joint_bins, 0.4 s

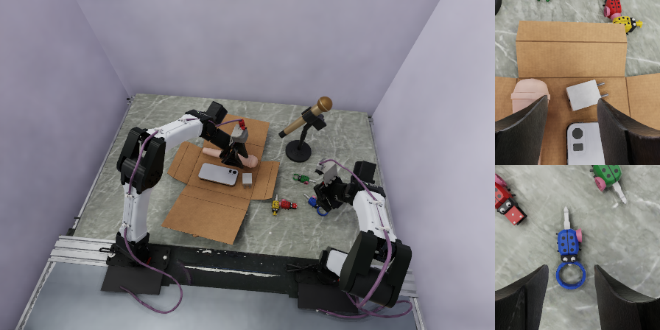R joints -15 69 37 -38 -33 -54, 243 -297 72, 45 44 -78, 72 -70 1, 47. L joints -27 122 93 -45 62 62, 351 -8 106, -23 -86 -45, -97 20 10, 49. Camera -173 -46 924, 53 2 -85, 8 -100 2

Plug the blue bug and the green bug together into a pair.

104 130 111 145 93 114 138 107 130 121 174 115 88 145
